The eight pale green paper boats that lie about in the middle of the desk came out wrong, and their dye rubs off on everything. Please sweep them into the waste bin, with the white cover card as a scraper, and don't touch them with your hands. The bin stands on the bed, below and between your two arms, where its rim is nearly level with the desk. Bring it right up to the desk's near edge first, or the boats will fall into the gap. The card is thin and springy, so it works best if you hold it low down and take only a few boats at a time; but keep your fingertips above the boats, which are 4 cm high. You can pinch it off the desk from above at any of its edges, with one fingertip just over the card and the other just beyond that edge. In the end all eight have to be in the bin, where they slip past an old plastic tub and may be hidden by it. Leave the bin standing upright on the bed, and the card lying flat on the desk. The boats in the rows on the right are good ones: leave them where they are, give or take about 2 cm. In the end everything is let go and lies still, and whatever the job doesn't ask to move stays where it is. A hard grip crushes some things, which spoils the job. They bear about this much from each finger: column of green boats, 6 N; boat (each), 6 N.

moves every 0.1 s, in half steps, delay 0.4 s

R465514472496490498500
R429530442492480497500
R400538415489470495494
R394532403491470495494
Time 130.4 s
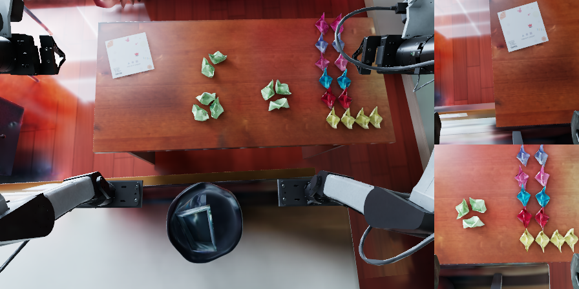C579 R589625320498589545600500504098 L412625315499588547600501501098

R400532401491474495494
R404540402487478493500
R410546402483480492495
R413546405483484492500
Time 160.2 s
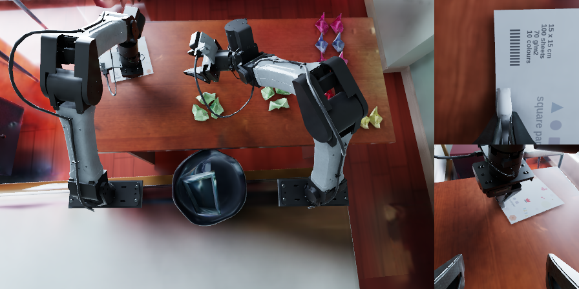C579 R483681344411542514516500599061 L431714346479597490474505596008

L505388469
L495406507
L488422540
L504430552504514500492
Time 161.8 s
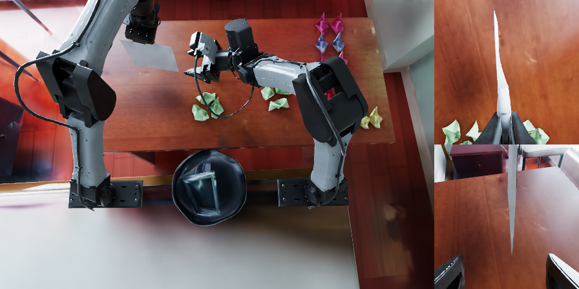C579 R483681344411542514516500599061 L454666351481598505514498599008

L487492493
L489492493
L491492493
L495492493
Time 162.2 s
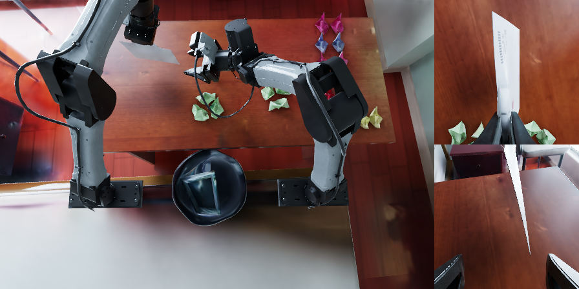C579 R483681344411542514516500599061 L454666350481598503516500599008

L497494490
L497496490
L497498488
L497498488
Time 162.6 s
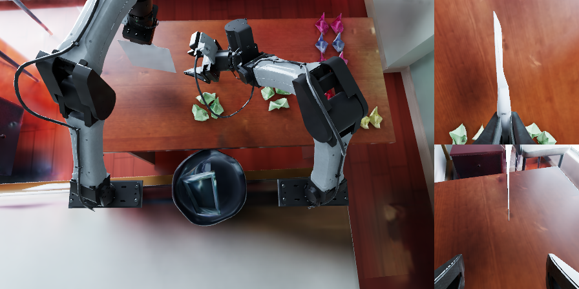C579 R483681344411542514516500599061 L453666350480598504517500599008

L497498488
L497498488
L497498488
L497498488
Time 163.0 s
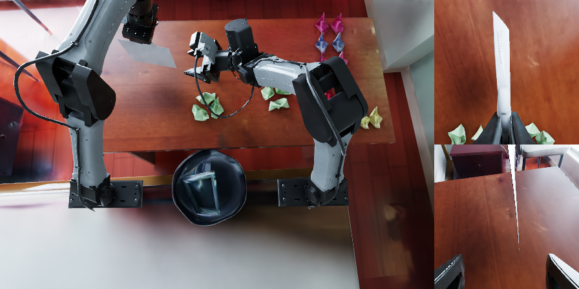C579 R483681344411542514516500599061 L453665351480598504517499599008

L497498488
L497498488
L497498488
L497498488
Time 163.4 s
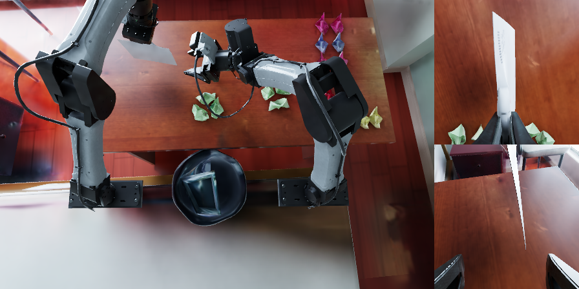C579 R483681344411542514516500599061 L453665351480598504517499599008

L497498488
L497498488
L497498488
L497498488
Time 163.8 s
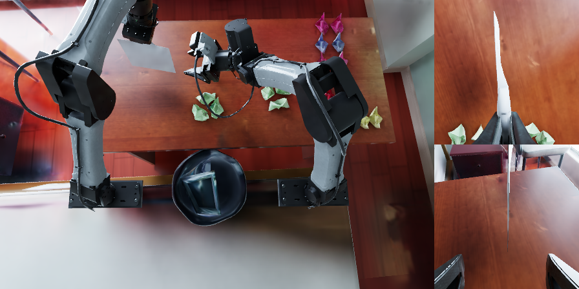C579 R483681344411542514516500599061 L453665351480598504517499599008

L497498488
L497498488
L497498488
L497498488
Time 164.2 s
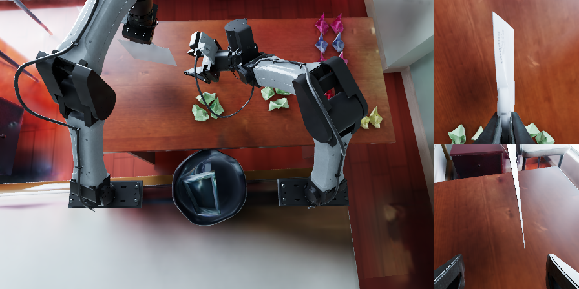C579 R483681344411542514516500599061 L453665351480598504517499599008

L497498488
L497498488
L497498488
L497498488
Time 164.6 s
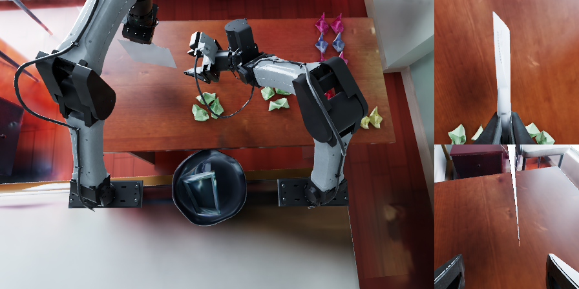C579 R483681344411542514516500599061 L453665351480598504517499599008

L497500488
L497500488
L497500488
L497500490
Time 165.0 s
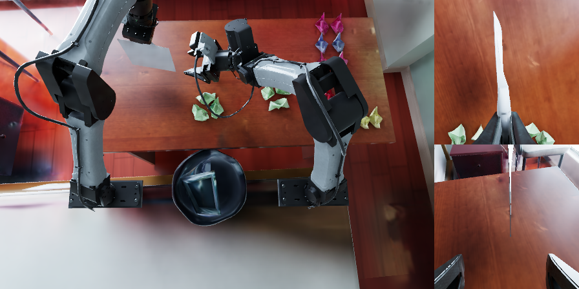C579 R483681344411542514516500599061 L453665351480598504517499599008

L497500490
L497500490
L497500490
L497500490
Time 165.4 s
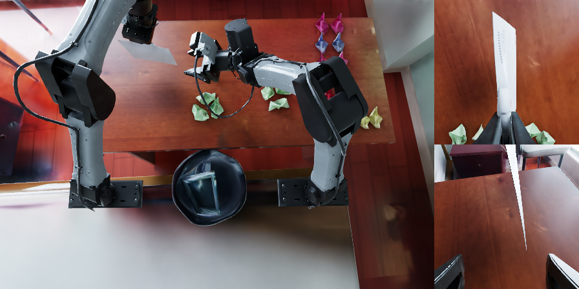C579 R483681344411542514516500599061 L453665351480598504517499599008

L497500490
L497500490
L497500490
L497500490
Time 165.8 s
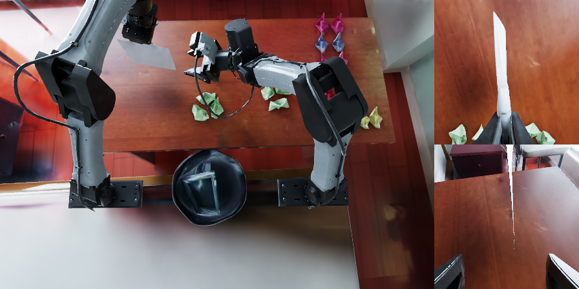C579 R483681344411542514516500599061 L453665351480598504517499599008

L497500490
L497500490
L497500490
L497500490
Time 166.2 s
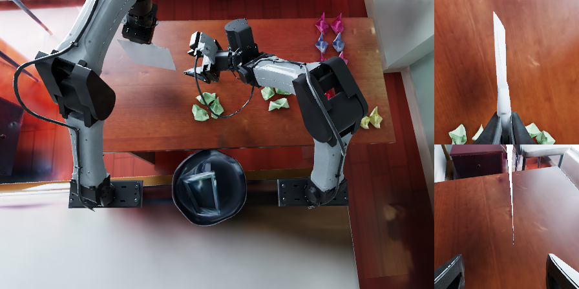C579 R483681344411542514516500599061 L453665351480598504517499599008

L497500490
L497500490
L497500490
L497500490
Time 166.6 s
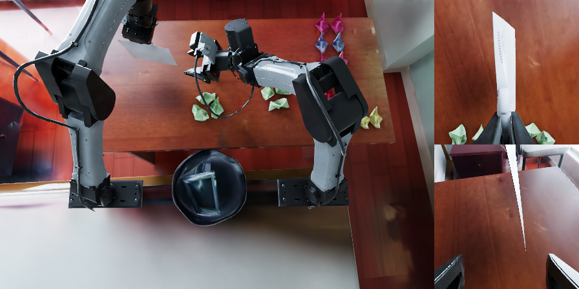C579 R483681344411542514516500599061 L453665351480598504517499599008

L497500490
L497500490
L497500490
L497500490
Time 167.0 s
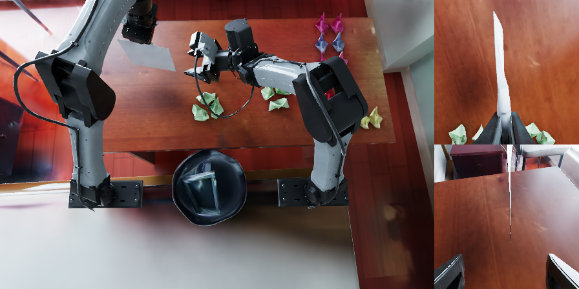C579 R483681344411542514516500599061 L453665351480598504517499599008

L497500490
L497500490
L497500490
L497500490
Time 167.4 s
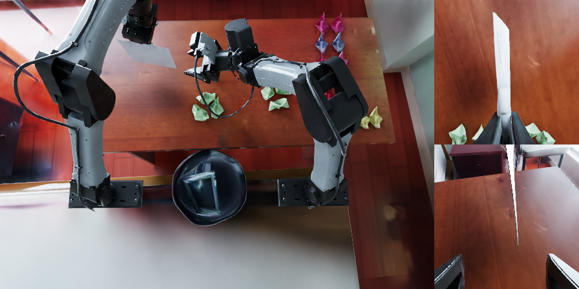C579 R483681344411542514516500599061 L453665351480598504517499599008

L497500490
L497500490
L497500490
L497500490
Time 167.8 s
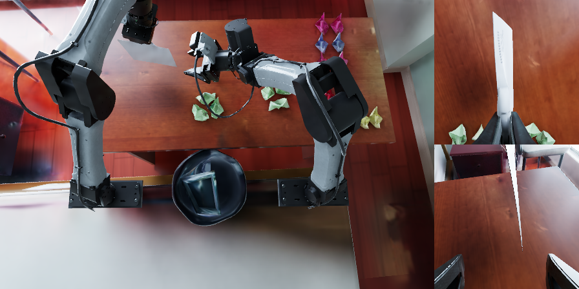C579 R483681344411542514516500599061 L453665351480598504517499599008

L497500490
L497500490
L497500490
L497500490
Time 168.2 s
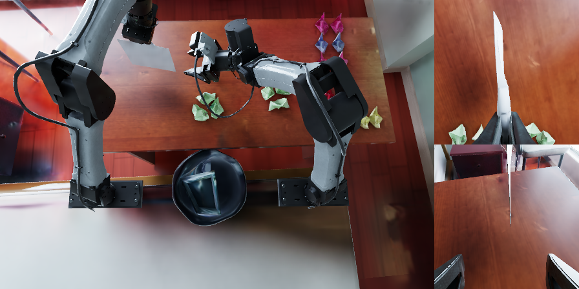C579 R483681344411542514516500599061 L453665351480598504517499599008

L497500490
L497500490
L497500490
L497500490
L497500490
L497500490
L497500490
L497500490
L497500490
L497500490
L495500491
L495500491
L497500490
L497500490
L497500490
L497500490
L497500490
L497500490
L497500490
L497500490
L497500490
L497500490
L497500490
L497500490
L495500491
L497500490
L497500490
L497500490
L497500490
L497500490
L497500490
L495500491
L495500491
L497500490
L497500490
L497500490
L497500490
L497500490
L497500490
L497500490
L497500490
L497500490
L497500490
L497500490
L497500490
R475508507 L497500490
R449514512 L495500491
R453512515 L495500491
R443508515502502500494 L497500490
R448502518502502502494 L497500490
R444502524 L497500490
R460502517 L495500491
R467504512500504500494 L497500490
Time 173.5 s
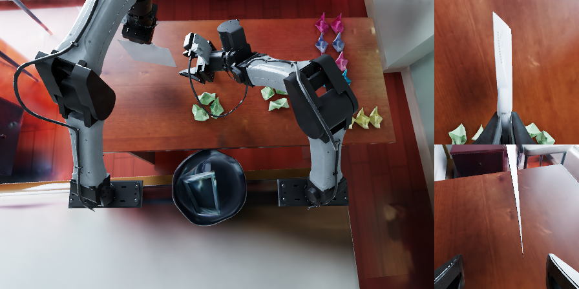C579 R478684345411543513515501599061 L453665351480598504517499599008

R469500514500504500494 L497500490
R468498516 L497500490
R469500512 L497500490
R473504509 L497500490
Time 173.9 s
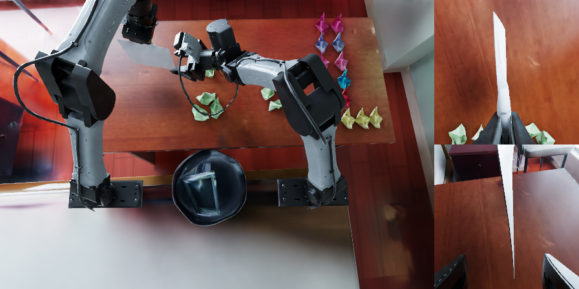C579 R472686346411543513515500599055 L453665351480598504517499599008

R475506509 L497500490
R475506509 L497500490
R477506507 L497500490
R481504506 L497500490
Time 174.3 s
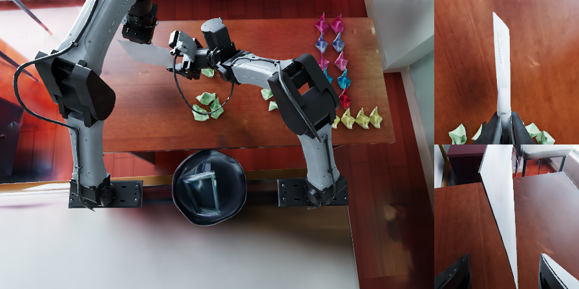C579 R468686348410542514515499599051 L453665351480598504517499599008

R486502504 L497500490
R490500503 L497500490
R493500505 L495500491
R490500503 L495500491
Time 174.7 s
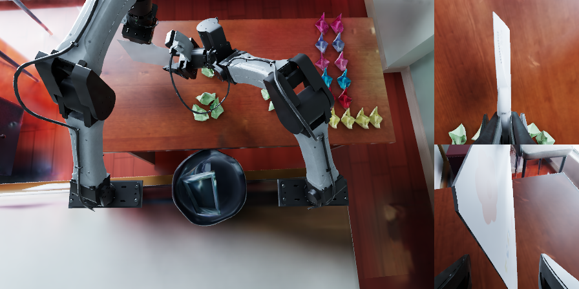C579 R466687348411542514515499599051 L453665351480598504517499599008

R491500505 L497500490
R492500503 L497500490
R496500500 L497500490
L497500490
